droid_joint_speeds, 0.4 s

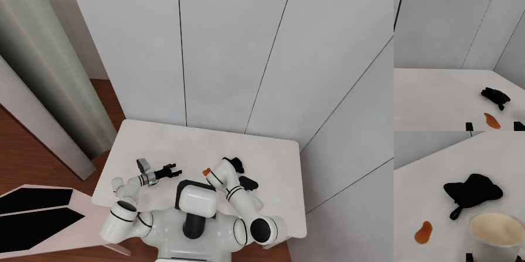R joints 104 128 -68 120 -1 -77 70, 293 -188 75, 55 12 -83, -26 -92 -30, 58. L joints -33 -118 164 -22 -25 90 -68, 383 129 94, 51 -81 -30, -71 -59 39, 64. Camera -158 -22 1326, 55 4 -84, 7 -100 0

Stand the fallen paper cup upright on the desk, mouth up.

[-1.05, 0.01, 0.15, -0.45, 0.57, -0.77, -1.28, 0.13, 0.00, 0.00, 0.00, 0.00, 0.00, 0.00, 0.00, 0.00]
